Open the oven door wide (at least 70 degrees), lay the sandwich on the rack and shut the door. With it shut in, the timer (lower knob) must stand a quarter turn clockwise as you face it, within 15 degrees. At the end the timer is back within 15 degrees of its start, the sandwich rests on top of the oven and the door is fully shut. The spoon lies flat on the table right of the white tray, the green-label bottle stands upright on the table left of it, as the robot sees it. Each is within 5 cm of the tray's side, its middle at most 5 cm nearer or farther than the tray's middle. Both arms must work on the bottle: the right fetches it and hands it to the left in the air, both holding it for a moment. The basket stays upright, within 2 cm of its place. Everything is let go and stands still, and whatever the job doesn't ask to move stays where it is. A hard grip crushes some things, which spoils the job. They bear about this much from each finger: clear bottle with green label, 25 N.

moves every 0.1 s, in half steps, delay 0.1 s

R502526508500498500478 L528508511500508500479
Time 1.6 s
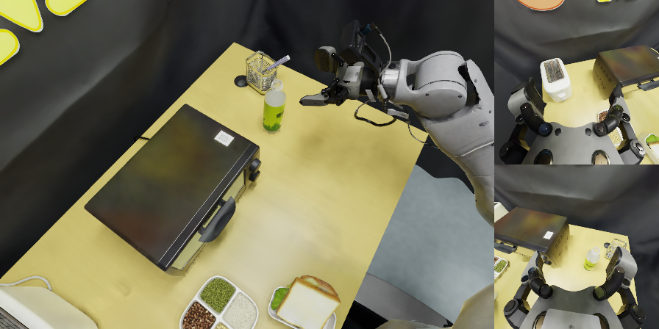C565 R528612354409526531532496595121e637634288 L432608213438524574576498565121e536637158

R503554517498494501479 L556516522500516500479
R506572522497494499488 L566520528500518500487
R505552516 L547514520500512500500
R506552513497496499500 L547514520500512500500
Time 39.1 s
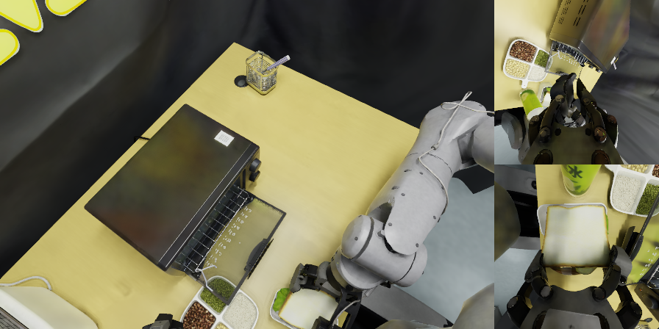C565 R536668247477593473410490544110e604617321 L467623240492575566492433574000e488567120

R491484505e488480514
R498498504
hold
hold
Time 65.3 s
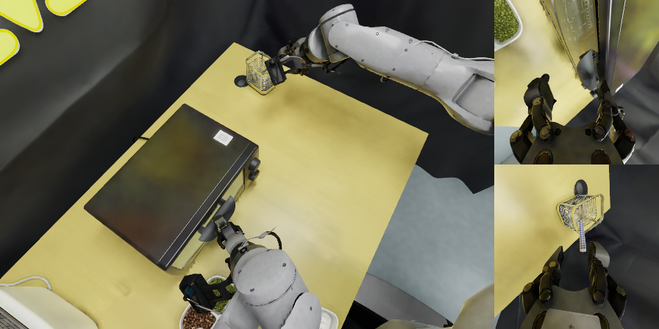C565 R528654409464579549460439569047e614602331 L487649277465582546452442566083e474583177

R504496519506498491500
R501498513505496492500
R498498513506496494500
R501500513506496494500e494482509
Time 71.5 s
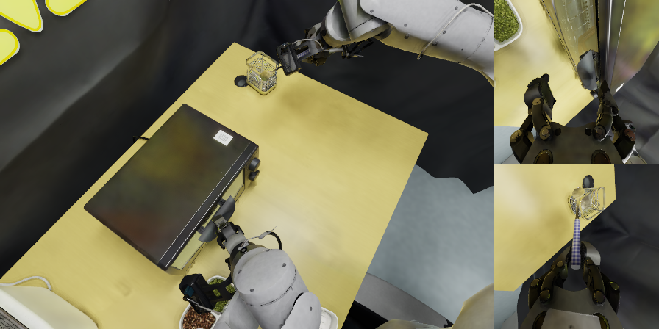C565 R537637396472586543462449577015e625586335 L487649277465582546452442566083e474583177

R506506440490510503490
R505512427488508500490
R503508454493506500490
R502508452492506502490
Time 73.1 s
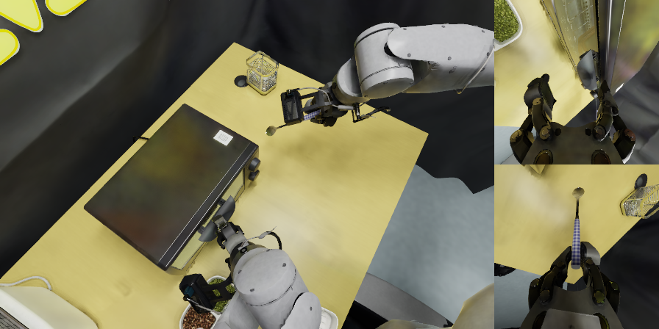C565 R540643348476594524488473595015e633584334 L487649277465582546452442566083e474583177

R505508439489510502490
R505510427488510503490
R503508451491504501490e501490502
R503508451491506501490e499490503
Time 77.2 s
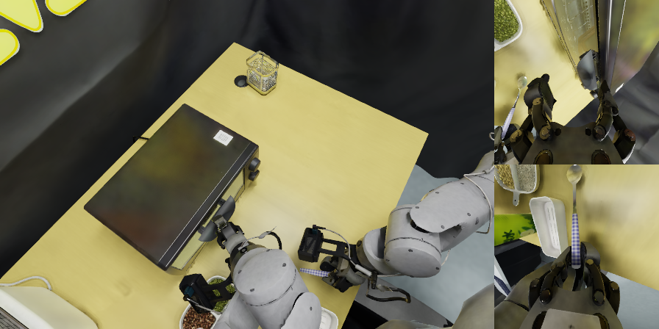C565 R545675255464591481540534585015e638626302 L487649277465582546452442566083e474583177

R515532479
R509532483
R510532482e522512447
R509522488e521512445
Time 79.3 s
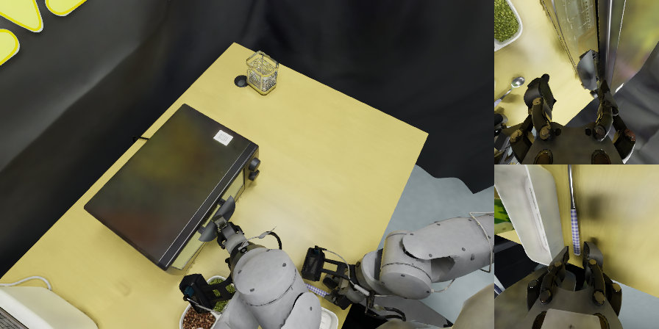C565 R549689248465592481541534585026e647631281 L487649277465582546452442566083e474583177

hold
hold
hold
R506456513499502503500
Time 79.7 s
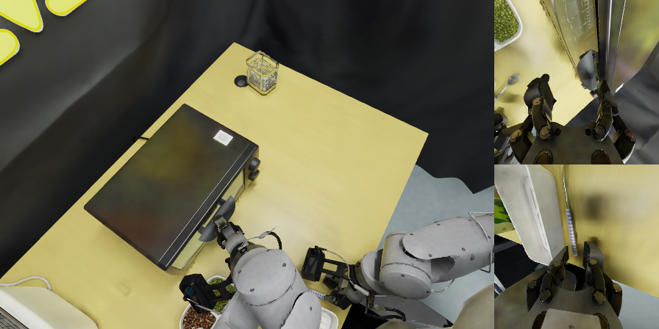C565 R549689248465592480541534585027e647631281 L487649277465582546452442566083e474583177

R513414525500504504500
R499438533502506511500
R486480532500506512500e522490478
R489500528500508507500e517496466
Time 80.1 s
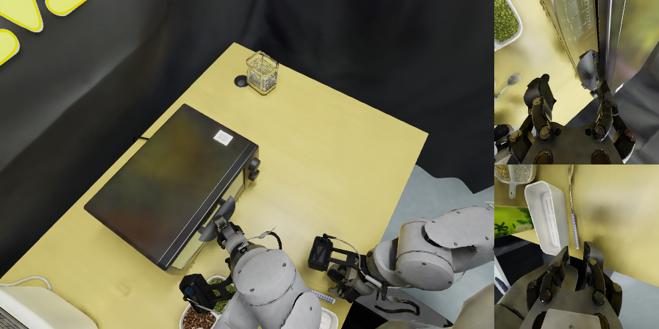C565 R548677252459590482542536583027e650628284 L487649277465582546452442566083e474583177

R489500521499508505500
R492500514500506504500
R492500514
R493500511499504503500
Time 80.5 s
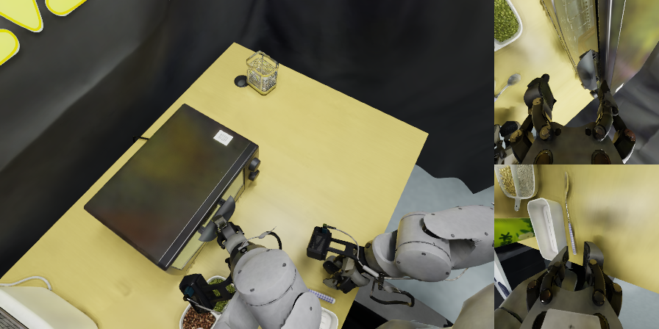C565 R546677256455588484544538582027e652628279 L487649277465582546452442566083e474583177

R492500514499504505500e507500477
R494500513e509500476
R496502509498504501500
R499502505
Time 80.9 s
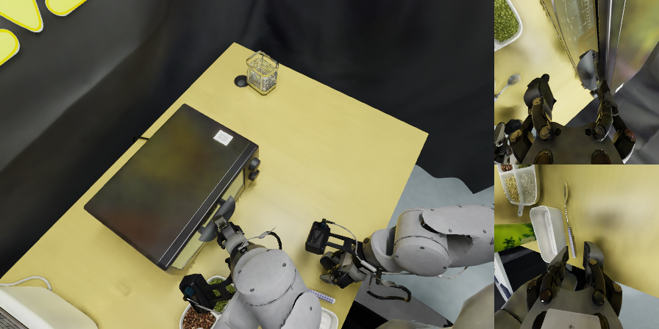C565 R544677259452586484544540580027e653628277 L487649277465582546452442566083e474583177

hold
hold
hold
hold
R482500525501508509521
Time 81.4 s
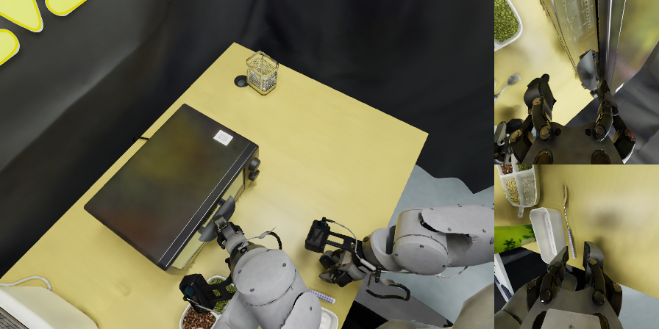C565 R544677259452586484545540580027e653628276 L487649277465582546452442566083e474583177

R462498549500516519521
R464500552500516519512
R467500553500516516500
R461500556500518519500
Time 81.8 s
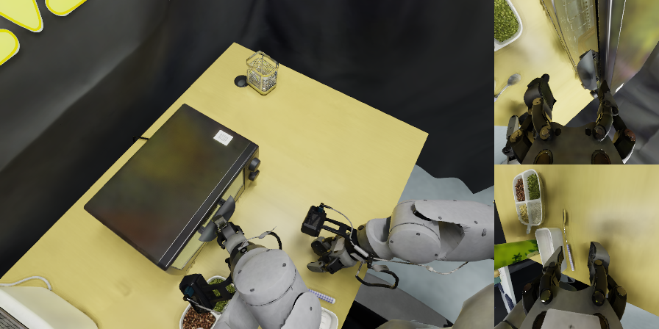C565 R537676268440579489547546576047e654628273 L487649277465582546452442566083e474583177

R464498552500516519500
R467500553500516519500
R462500558499518522500
R472502547498516515500
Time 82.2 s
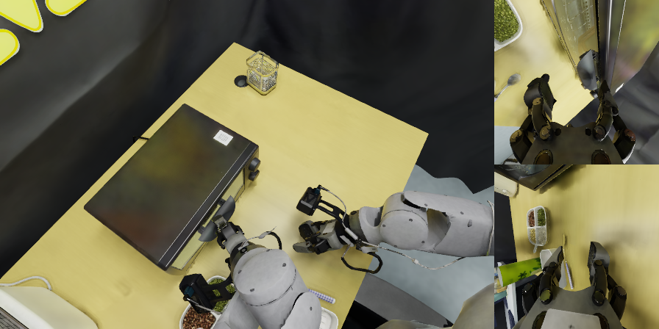C565 R528675279428569497547553570047e652629268 L487649277465582546452442566083e474583177

R471500548499518517500
R462494558501520525500
R475500541499514517500
R478500541499516517500
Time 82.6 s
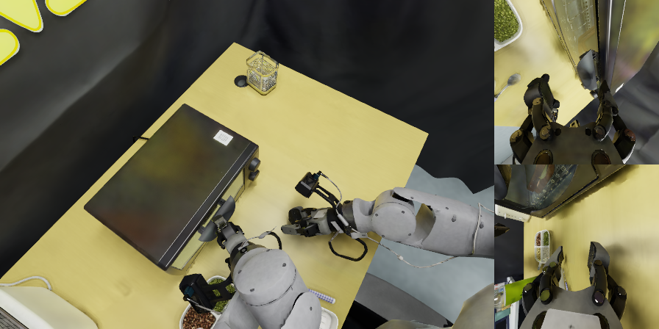C565 R522675289418558506547561564047e650631264 L487649277465582546452442566083e474583177

R470494555499522526500
R472498561499524529500
R474500558498524527500
R479500555498524527500
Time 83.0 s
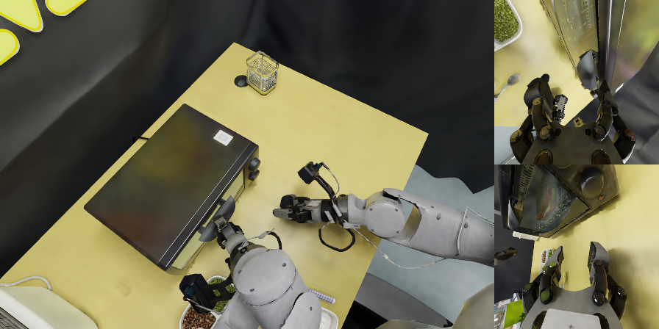C565 R517673300411541519544570557047e645633259 L487649277465582546452442566083e474583177

R480498552499524529500
R483500553499524529500
R482498551498524527500
R480500552498522527500
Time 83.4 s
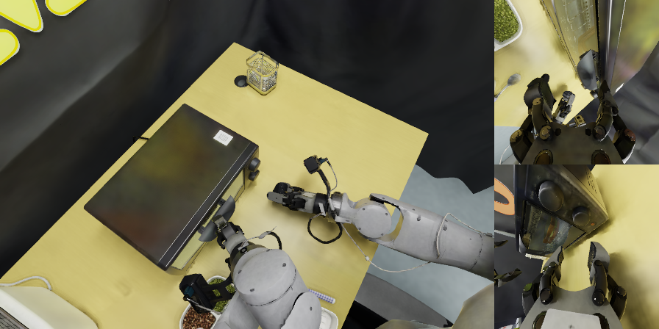C565 R513672311409521534537579549047e638636255 L487649277465582546452442566083e474583177

R479498546498520524500
R483500534499514514500
R479500520500506507500
R477500516
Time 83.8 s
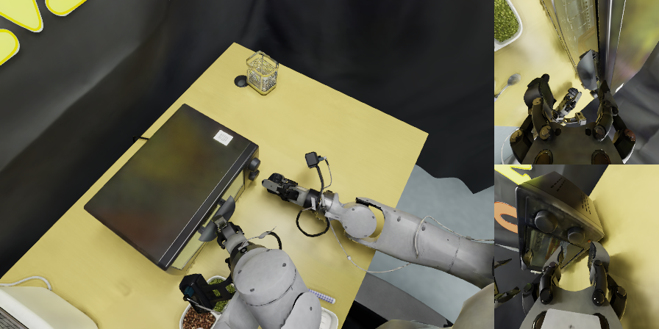C565 R510672319411509545531584545047e631638254 L487649277465582546452442566083e474583177

R478498513
R481498511
R482500509
R484500508499500503500
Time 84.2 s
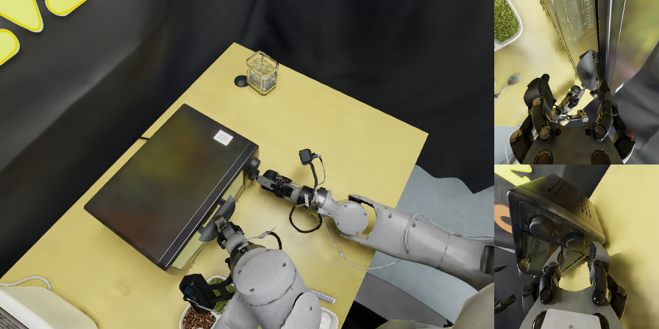C565 R506672322411508546531584544047e627640256 L487649277465582546452442566083e474583177

R485498507
R485498507
R488498507
R493500504
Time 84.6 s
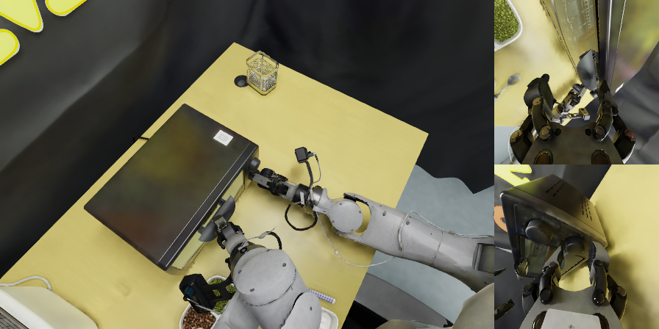C565 R503672323411507546530585544047e624640257 L487649277465582546452442566083e474583177

Re493500492
Re495500491
hold
hold
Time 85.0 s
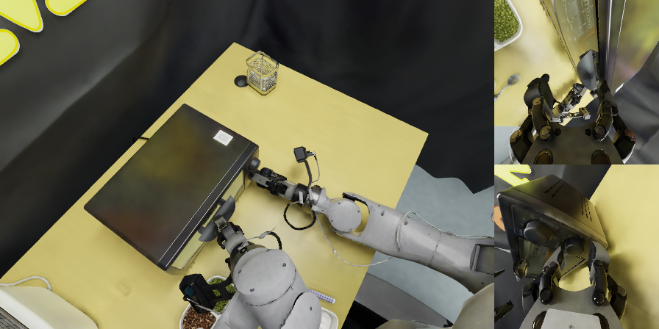C565 R503672323411507546530585544047e623640257 L487649277465582546452442566083e474583177

hold
R499498498500500500492
R499498498500500500492
R500500500500500500484
R500500500500500500484
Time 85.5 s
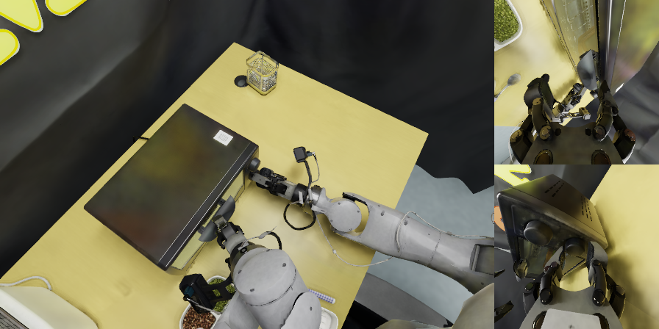C565 R503672323411507546529585544039e623640257 L487649277465582546452442566083e474583177

R500500500500502500484
R501500502500502500484
R501502502500500500492
R500502500500500500492
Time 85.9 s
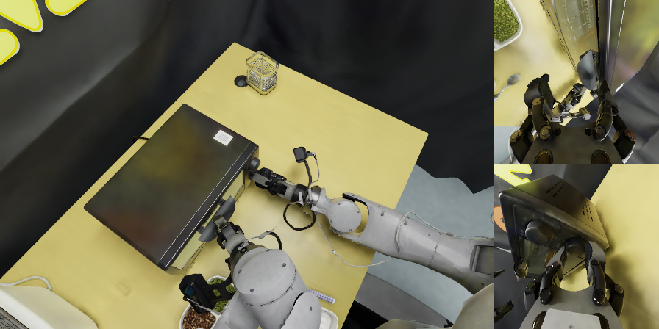C565 R503672323411507546529585544035e623640256 L487649277465582546452442566083e474583177

R500500500513500490492
R497500499528500481490
R497498499531500479490
R499500498530500480490
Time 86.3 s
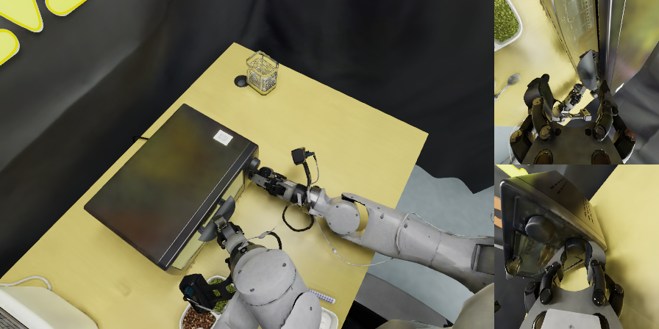C565 R503672323412509547537575555035e624640257 L487649277465582546452442566083e474583177

R499500498531500479490
R499500498531500479490
R499500498530498480490
R499500498530498480490
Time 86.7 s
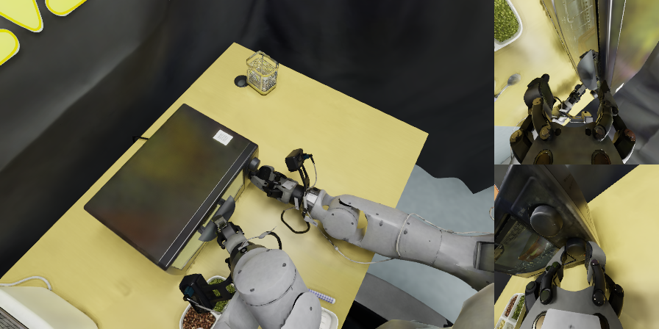C565 R502672323414511550548554570035e625640259 L487649277465582546452442566083e474583177

R499500498531498479490
R499500498531500479490
R499500498531500479490
R499500498531498479490
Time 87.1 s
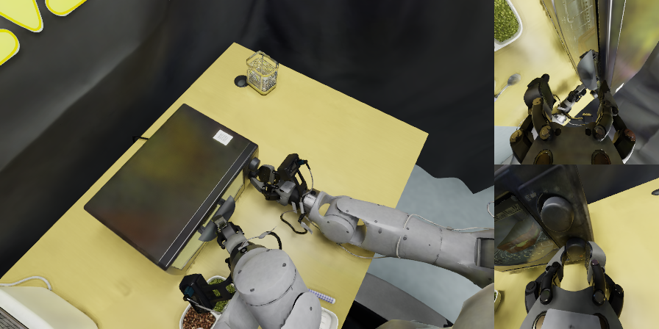C565 R502672323416513553554528579035e626640262 L487649277465582546452442566083e474583177

R499500498530498480490
R499500498530498480490
R499500498531498479490
R499500498531498479490
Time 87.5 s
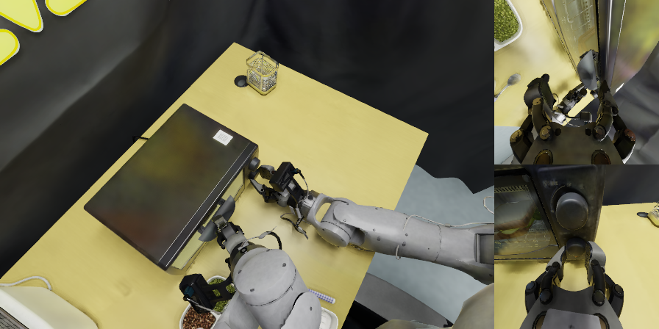C565 R502672323418513556556500583035e627640265 L487649277465582546452442566083e474583177

R499500498531500479490
R499500498531500479490
R499500498531498479490
R499500498531498479490
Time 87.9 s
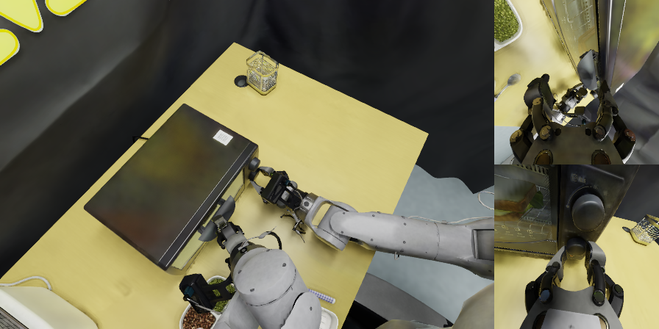C565 R502673323421513559554472579035e627640268 L487649277465582546452442566083e474583177

R499500498531498479490
R499500498531498479490
R499500498517500490490
hold
